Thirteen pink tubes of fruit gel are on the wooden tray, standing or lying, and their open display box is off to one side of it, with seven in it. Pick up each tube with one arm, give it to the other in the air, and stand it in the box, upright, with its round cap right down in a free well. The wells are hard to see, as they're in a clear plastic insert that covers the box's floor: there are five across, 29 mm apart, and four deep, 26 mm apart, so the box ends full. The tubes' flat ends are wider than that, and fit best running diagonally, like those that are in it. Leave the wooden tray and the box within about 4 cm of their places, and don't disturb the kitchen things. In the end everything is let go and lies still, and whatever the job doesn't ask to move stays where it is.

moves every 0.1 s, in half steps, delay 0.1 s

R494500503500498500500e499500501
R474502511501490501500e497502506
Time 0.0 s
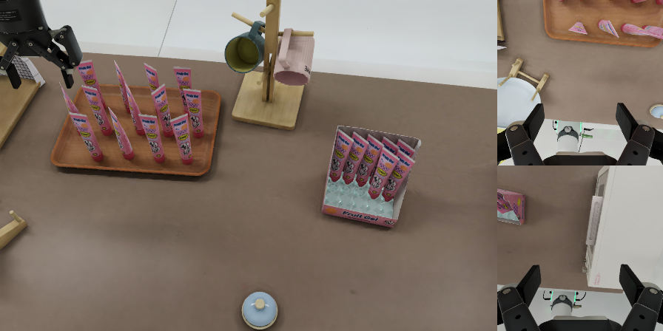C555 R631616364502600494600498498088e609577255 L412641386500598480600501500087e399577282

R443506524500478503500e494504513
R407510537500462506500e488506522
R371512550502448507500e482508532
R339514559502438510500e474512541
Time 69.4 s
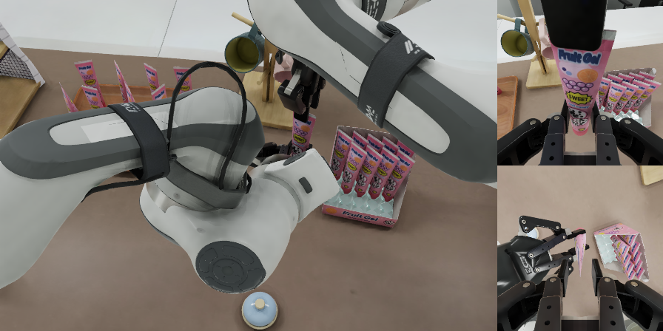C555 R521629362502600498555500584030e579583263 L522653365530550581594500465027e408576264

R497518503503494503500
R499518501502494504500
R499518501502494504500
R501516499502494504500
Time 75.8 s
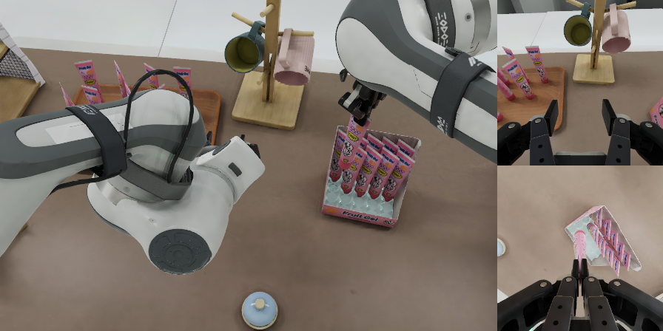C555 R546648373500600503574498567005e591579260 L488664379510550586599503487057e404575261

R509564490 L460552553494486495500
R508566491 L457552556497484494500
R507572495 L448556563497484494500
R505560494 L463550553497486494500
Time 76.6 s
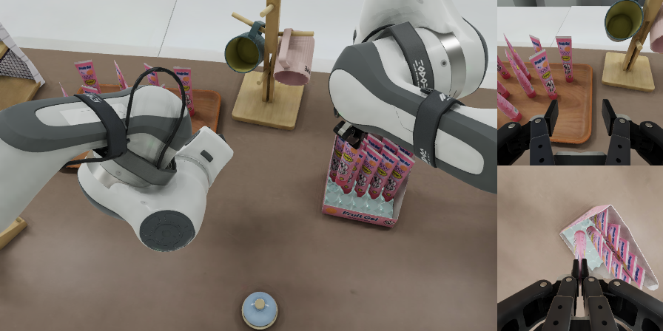C555 R547664373500600504574497567005e591579260 L471675392498549587600503501057e406576270

R499538507 L465552563495486493500
R496532510 L462552568498486493500
R493530510 L454556574498484493500
R495526509 L466552564498486493500
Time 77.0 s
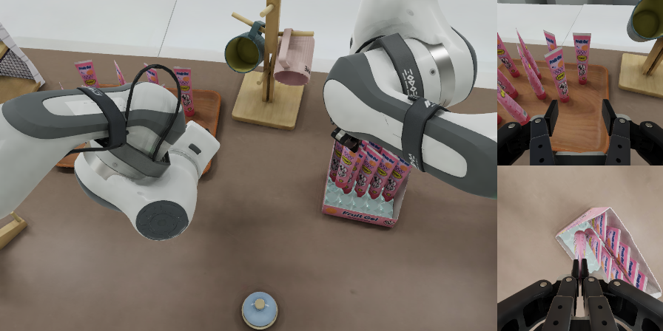C555 R547668375502600505575496566005e589580261 L462680398492549587600503508057e407577275

R495524509 L469554564497488494500
R493520510 L475552561498488493500
R493518510 L475552558498488493500
R495516512 L477550555498490493500
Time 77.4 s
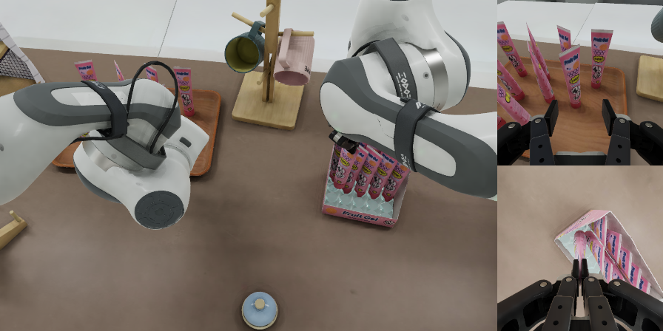C555 R547670376501600504576496565005e587581262 L456684404487549586599503513057e408578281

R495514512 L487548547498492493500
R494512513 L494546543498494493500
R494510513 L500544538497496494500
R494508513 L503542535497498494500
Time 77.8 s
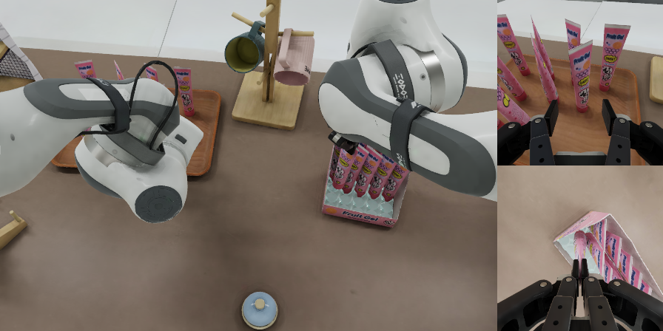C555 R547672377501600504576496565005e586581263 L452689409484549586599502517057e408580286

R493508510 L503536532498498496500
R494510513 L504536531500498494500
R492512515 L504538531498498493500
R492512515 L506534527498498493500
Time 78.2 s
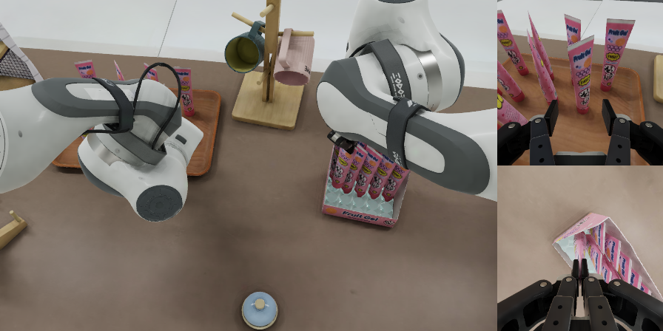C555 R547673378501600504576496565005e585582264 L452691410484549586599502517057e409581289

R494512513 L504532525497496494500
R494510513 L505526524497496494500
R493508510 L505524521497498494500
R495506509 L505524521497498494500
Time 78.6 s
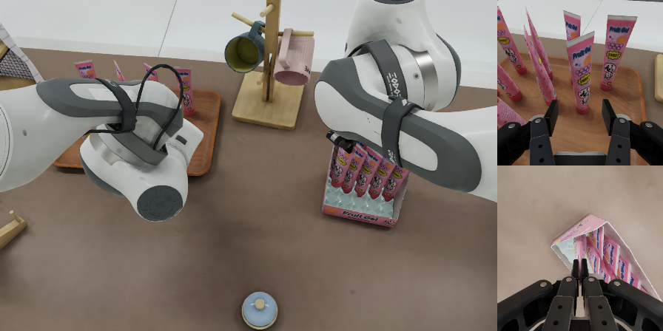C555 R546674379501600504576496565005e584583265 L452692411484549586599502517057e409581290

R493504507 L504524520497498494500
R495504506 L505522518
R496504504 L505518513
R497504503 L506512508
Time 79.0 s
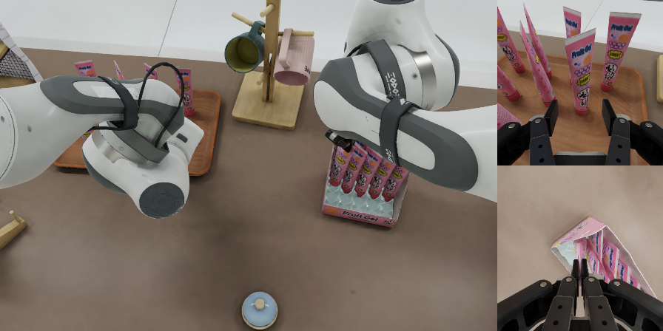C555 R546674380500600505575496566005e584583265 L452694413484549585598501518057e410582292

R500502500 L504504501
L503496497
L501492496
L498492496
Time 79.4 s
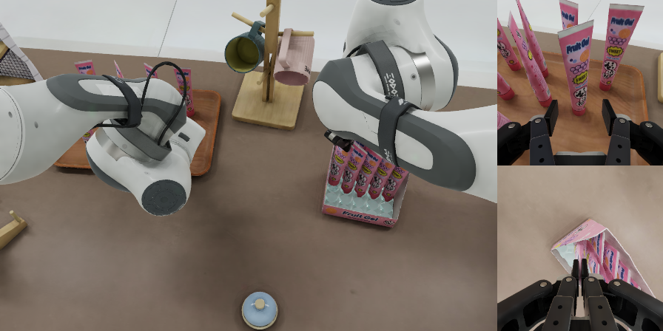C555 R546674380500600505575496566005e583583265 L452696414484550585598500518057e410583295

L497492494
L496492496
L496492496
L497492494
L497492494
L497494494
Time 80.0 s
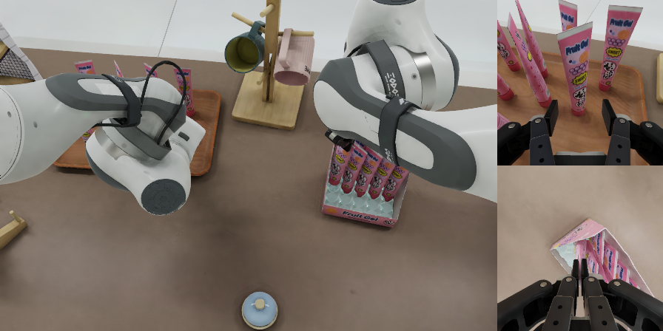C555 R546674380500600505575496566005e583583265 L453696415485550585598500518057e410583295

L495498493
L495500493
L495502493
L497502494
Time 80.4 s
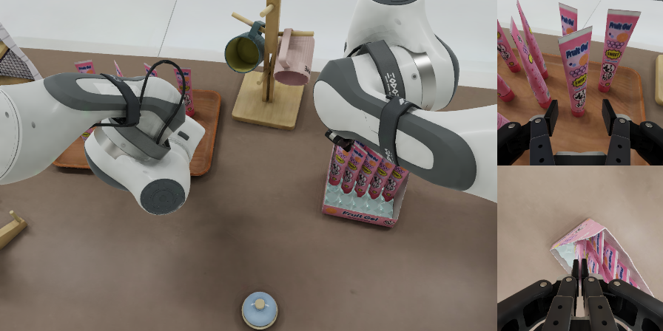C555 R546674380500600505575496566005e583583265 L453695414485550585598499518057e410583294

L497502497
hold
hold
hold
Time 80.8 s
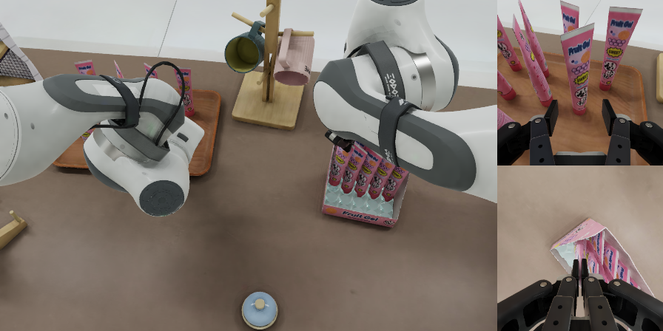C555 R546674380500600505575496566005e583583265 L452695414485550585598500518057e410583294

hold
R499502499 L499506513
R497504497 L496512526
R497506497 L495518536
R499506499 L497526545
R499506499 L501532552
R500506500 L507536555
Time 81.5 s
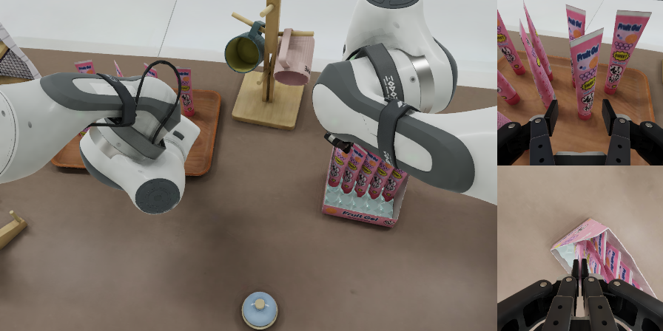C555 R546675380500600505575496566005e583583265 L449695416484549586598501518057e410583294

R497506500 L512536546
R497506500 L515534543
R499506501 L516532539
R499510501 L514528535
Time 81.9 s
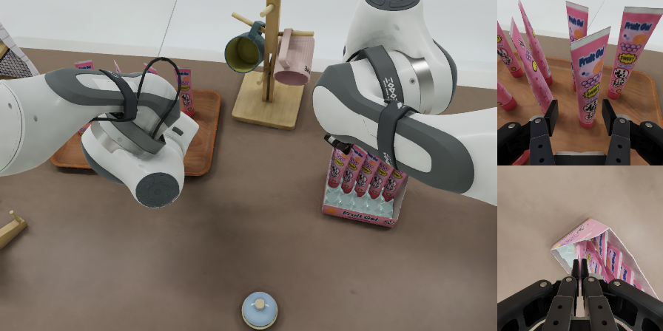C555 R546676380500600505575496566005e583583265 L448697420483549585598502518057e410585298

R499512501 L514526532
R499514501 L514524526
R499514501 L515522525
R499514501 L515520522500500497476
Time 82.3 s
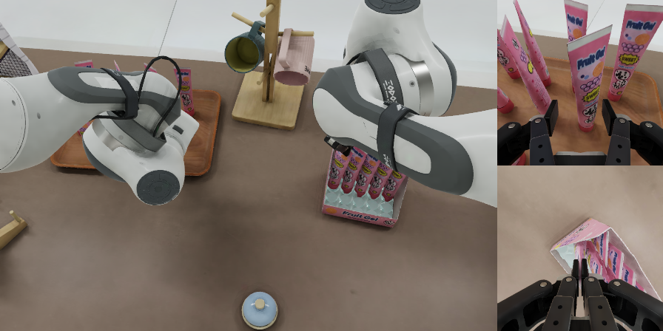C555 R546677379500600505575497566005e583583265 L448698421484549585598501518057e410586299

R499516501 L515520522500500497476
R499512501 L517520520500500497460
R497510503 L515520519500500497461
R497506503 L512516514499500499467
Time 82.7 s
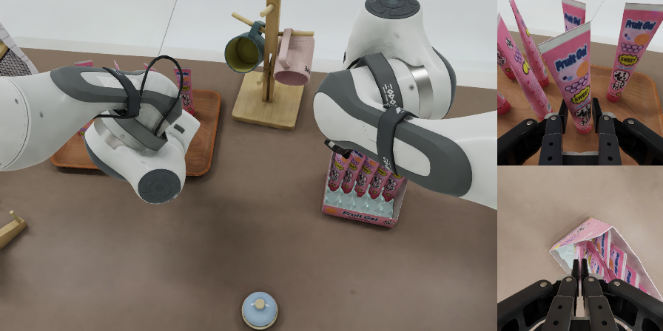C555 R546679379500600505575497566005e583583265 L449699423484549586598501518029e410586301

R496504504 L509512502499500499475
R496504504 L504512496499500499475
R496504504 L502512491497500500475
R496504504 L502512491
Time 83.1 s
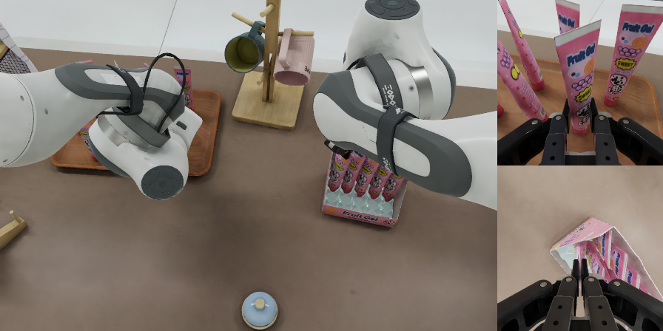C555 R546679379500600505575497566005e583583265 L450699425484549586598500518025e411587302

R497504503 L502512491
R499504504 L502512491
R499504504 L502512491
R497502503 L502512491
R497502503 L502512491
R497502503 L502512491
R497502503 L502512491
L502512491
L502512491
L502512491
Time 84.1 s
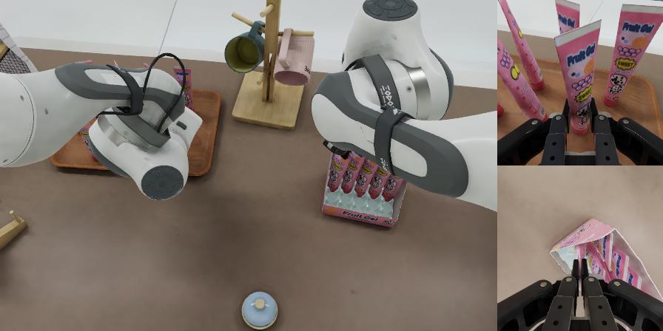C555 R545679379500600506575496566005e583583265 L450699425484549586598500518025e411587302

L502512491
L502512491
L502512491
L502512491
R503500500499500499514 L502504491
R503500500499500499506 L502496491
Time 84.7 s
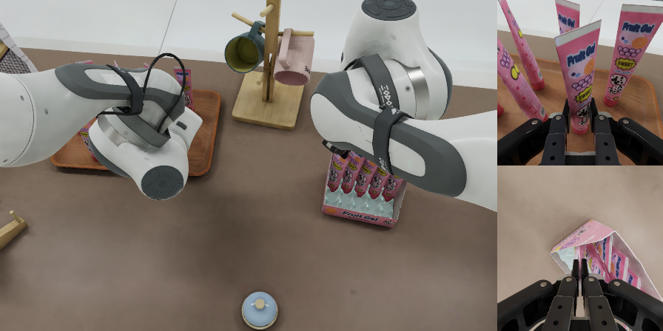C555 R545679380500600506575496566005e583583266 L450699425484549586598500518025e411587302

R503500500499500499506 L503468484
L505440480
R501488499 L517418464497502500490
R500480497 L525396452500504503490
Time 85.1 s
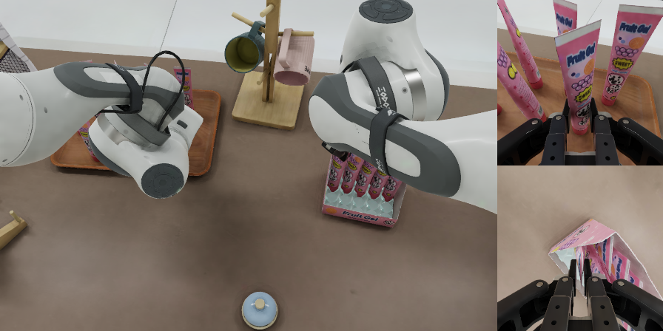C555 R545681380501600505575496566011e582584266 L451698424485550585598499518024e411587302

R501478496 L526392445502506504490
R503474494 L533404430502508504490
R503468494 L540422417500510506490
R504464493 L545434411499512507490
